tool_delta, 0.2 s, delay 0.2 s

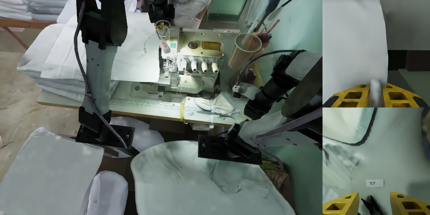R 328 548 231, 2 100 -3, 63 1 78, 32. L -5 454 592, 11 97 21, 99 -9 -10, 8. Camera 581, -4 91 41, 100 4 0

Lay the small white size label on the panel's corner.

R498499511500500500501 L500500500500500500492
